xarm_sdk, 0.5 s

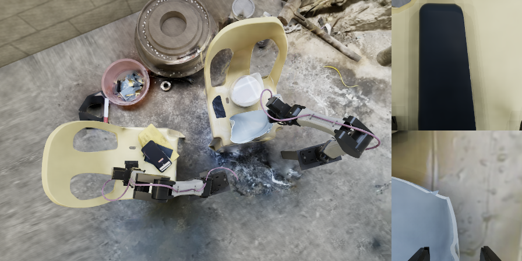R 248 -121 97, 18 4 -98, -8 -100 -6, 30. L 154 677 3, 10 35 -93, 96 -29 -1, 75. Camera 171 303 1388, 8 -2 -100, -26 -97 0
right.set_servo_cartesian([248.0, -120.9, 97.3, -176.8, -9.9, -4.9])
right.set_gripper_position(286)
left.set_servo_cartesian([153.6, 676.7, 3.2, -179.4, -21.5, 72.7])
left.set_gripper_position(716)

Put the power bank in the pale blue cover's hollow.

right.set_servo_cartesian([248.1, -121.1, 97.4, -176.8, -10.0, -5.0])
right.set_gripper_position(279)
left.set_servo_cartesian([151.3, 674.6, 2.1, -179.8, -21.5, 72.1])
left.set_gripper_position(723)
